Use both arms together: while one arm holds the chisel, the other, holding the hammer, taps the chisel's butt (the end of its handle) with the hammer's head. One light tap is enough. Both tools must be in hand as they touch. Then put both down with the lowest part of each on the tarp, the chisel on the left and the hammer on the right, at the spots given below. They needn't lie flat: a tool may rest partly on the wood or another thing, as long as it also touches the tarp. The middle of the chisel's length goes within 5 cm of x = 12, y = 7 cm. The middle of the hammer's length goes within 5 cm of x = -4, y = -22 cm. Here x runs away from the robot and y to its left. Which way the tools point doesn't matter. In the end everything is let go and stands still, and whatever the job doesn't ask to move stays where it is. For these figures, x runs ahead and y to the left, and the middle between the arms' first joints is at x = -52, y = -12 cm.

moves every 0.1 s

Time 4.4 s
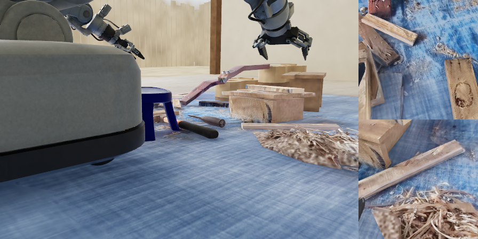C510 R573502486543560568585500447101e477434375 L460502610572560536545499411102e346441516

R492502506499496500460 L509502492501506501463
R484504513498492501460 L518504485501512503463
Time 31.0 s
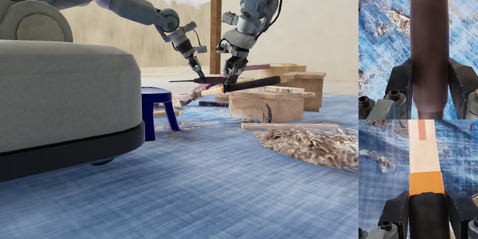C510 R540528540479591536563485576031e547421432 L529526616553585507497510401026e409437576

R494523503503515507490 L507523506497481500490
R493523504503514507490 L506525506497480499490
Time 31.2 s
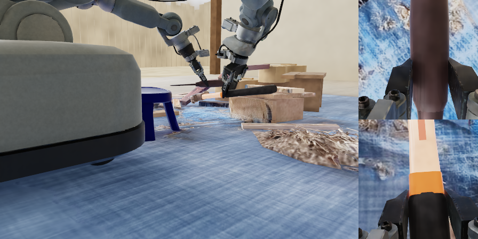C510 R539534540479589541574487566031e544425430 L531530619552584515514508401026e413441571

R494523503503514507490 L504526505496480499490
R495523503502515507490 L501528503496480499490
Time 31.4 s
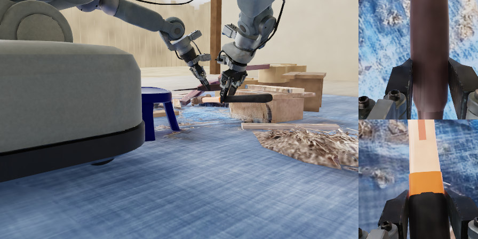C510 R538538541479587545581489558031e541429429 L532535620550584520528506404026e418444566

R496523503502515507490 L502527503497480499490
R496523503503515507490e479522496 L501528500497480499490
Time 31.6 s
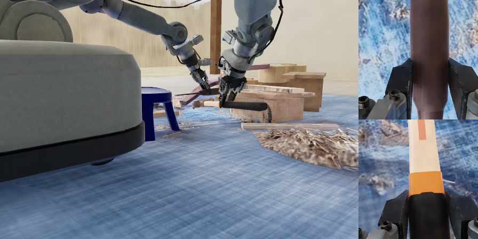C510 R538543541480585548587492549031e538432429 L533540622547584526542505409026e422447561

R496523502503515507490e478522496 L501528499496480499490
R496522502503513507490 L499528499496482500490
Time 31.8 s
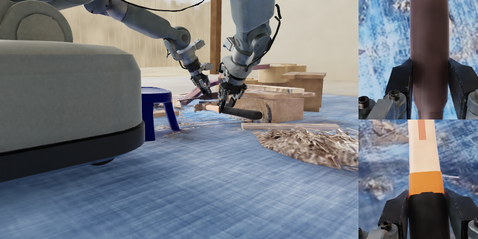C510 R537547541482584552592496540031e534436428 L533546621544584531554503416026e427448556

R496519503503509505490 L499524499497486500490e520496494
R498514502502507503490 L502513503499490499490e516493501
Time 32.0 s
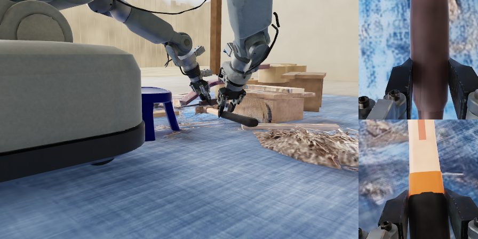C510 R537551541483582554594497534031e531439428 L532551621541585533562501421026e431448554

R498511501501504502490 L504506506501495500490
R497509503501502502490 L505506502500497500490
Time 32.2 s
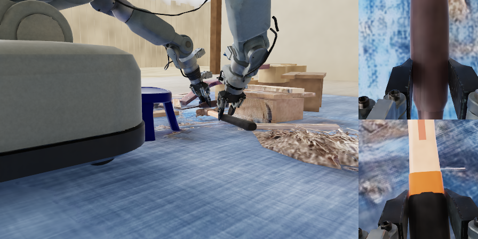C510 R537553541483582554595498532031e530440429 L532553621540585534564501423026e433447554

R497508503 L505504502500497499490
R498507502501501501490 L504503504
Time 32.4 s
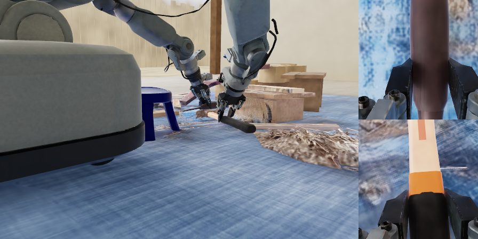C510 R537555541483582555595499531031e529440430 L532555621539585535566501424026e435446554

R498505502 L505501503500498499490e508493506
R497505503 L506501503
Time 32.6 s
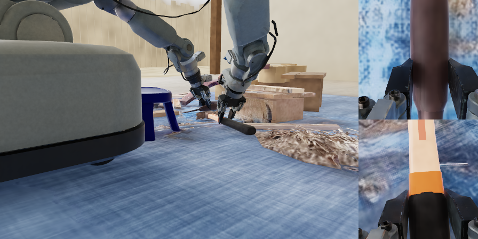C510 R537556541483582555595499531031e529441430 L532556621539585535567500426026e436445555

R497505503 L505501505
R497505502 L504501503
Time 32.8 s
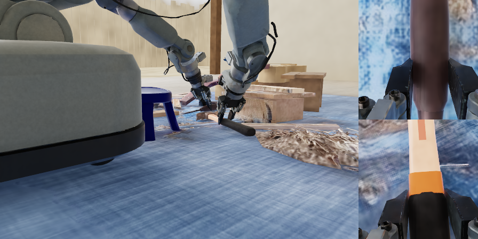C510 R537557542483582555595499531031e529441431 L533557622539585536567500426026e437444555

R497503501 L502500501
R496500502
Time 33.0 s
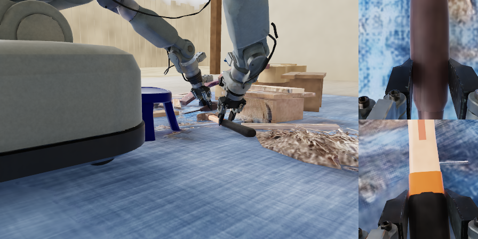C510 R538557541484582555595499530031e529441431 L533557622539585536567500426026e438444555

R496499503
R496499503
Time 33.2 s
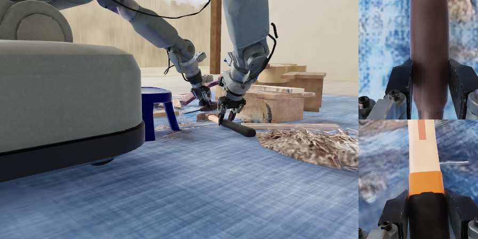C510 R537557542483582555595499531031e528441431 L533557622539585536567500426026e438444555

R496500502
R498500501
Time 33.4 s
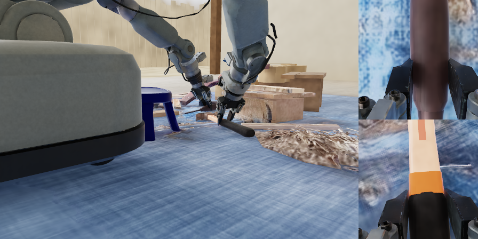C510 R537557542483582555595499531031e528441431 L533557622539585536567500426026e438444555

hold
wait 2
R500500500500501501525 L500500500500500500531
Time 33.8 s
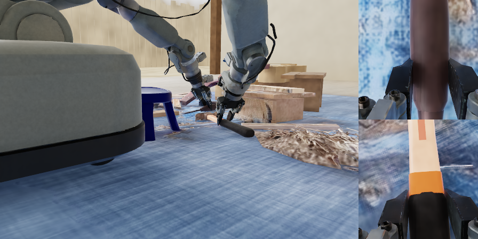C510 R536557542483581556595499531031e528442431 L533557622539585535567500425027e438444555

R500500500500501501525 L500500500500500500531
R501500500500500500523 L501499500500500500527
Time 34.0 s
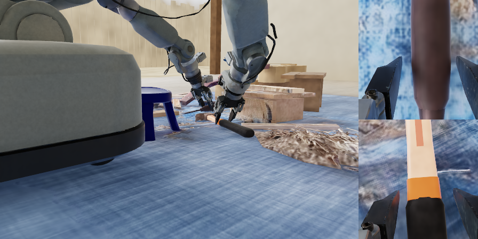C510 R537557543483581556595499530051e528442431 L533557622539585535567500425049e438444555

R500503497499500500508 L502498501500500500510
R500503497 L502498501
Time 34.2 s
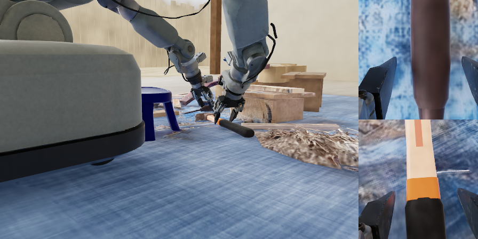C510 R537556543483581556595499530055e528442431 L533557622539585535567501425055e438444555

R499503496 L502498501
R499502497
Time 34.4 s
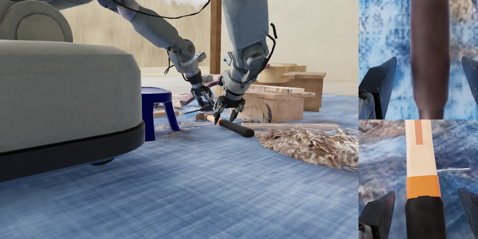C510 R537557543483581556595499530055e528442431 L533557622539585535567501425055e438444555

R499501498
R500486498 L501484500
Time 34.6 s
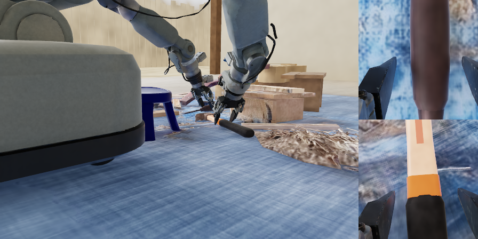C510 R537556542483581555595500530055e529441431 L533556622538585535567501425055e437444556

R500471499 L501469500
R501452501 L500455497
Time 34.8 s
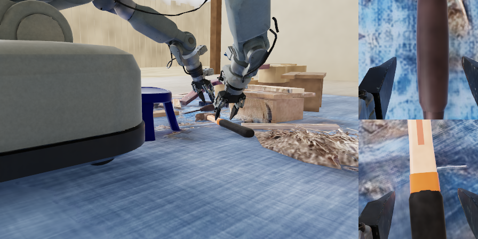C510 R537551541483582554595500530055e531439427 L533548623538585536567502426055e432446556

R499441502 L497451491
R501438500 L497446491e464507507
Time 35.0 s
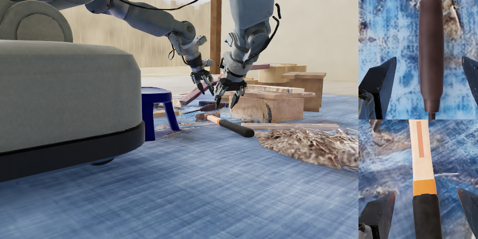C510 R537540540483582554596500529055e533435421 L532537622538585536567501426055e425448557

R501440500 L496447490e463492530
R500463502 L496471493
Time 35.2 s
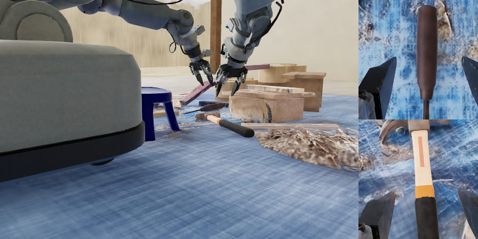C510 R537530539483582555595500530055e535432417 L531529621538585535568500427055e419447562

R500484504 L501489497502503500500
R499497502 L503498497
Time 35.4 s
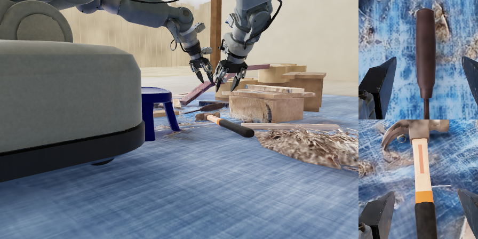C510 R537528540483581556595500530055e536431416 L531527620539585535567500425055e418446564

hold
hold
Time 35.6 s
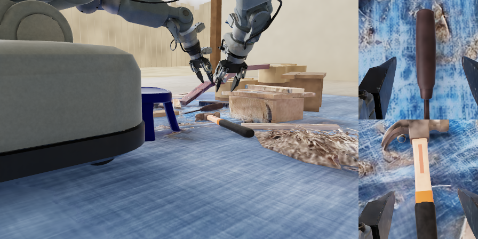C510 R537528540483581555595500530055e536431416 L531527620539585535566500425055e418446564

hold
hold
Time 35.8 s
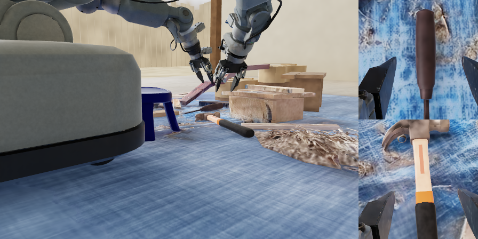C510 R537528540483581555595500530055e536431416 L531527620539585535566500425055e418446564

hold
hold
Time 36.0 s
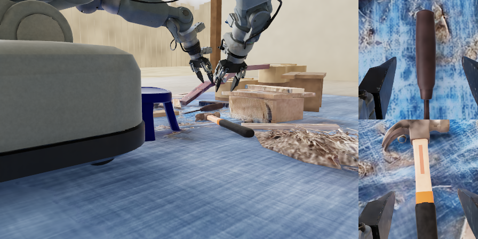C510 R537528540483581556595500530055e536431416 L531527620539585535566500425055e418446564

hold
hold
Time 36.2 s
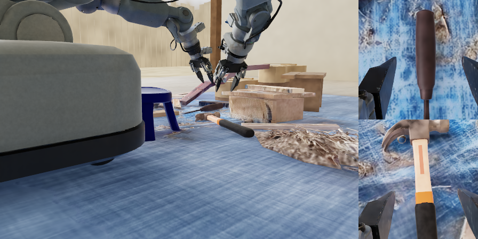C510 R537528540483581556595500530055e536431416 L531527620539585535566500425055e418446564

hold
hold
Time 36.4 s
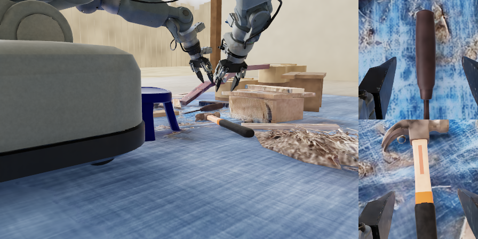C510 R537528540483581556595500530055e536431416 L531527620539585535566500425055e418446564

hold
hold
